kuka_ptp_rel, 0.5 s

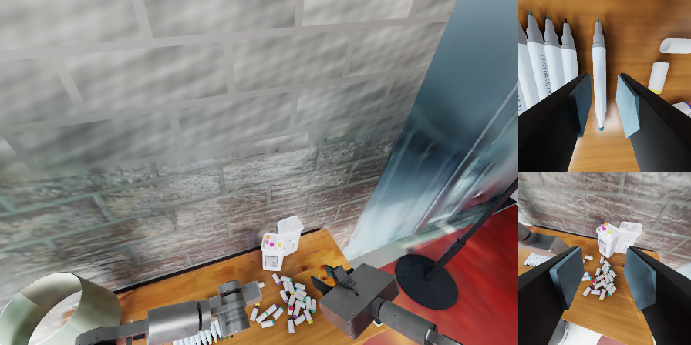R joints 95 -76 32 114 -14 -56 -149, 362 -160 270, 67 48 -57, 58 -82 0, 41. L joints -105 -113 160 -43 7 68 -95, 376 74 41, 22 3 -98, 36 -93 6, 24. Torso joints 148. Base. Camera 71 0 879, 75 0 -66, 0 -100 0

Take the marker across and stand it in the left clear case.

R: GRIP(40.3)
L: PTP_REL {A1 2.98, A2 -0.38, A3 -5.73, A4 -3.31, A5 5.21, A6 2.02, A7 4.07}
L: GRIP(23.9)
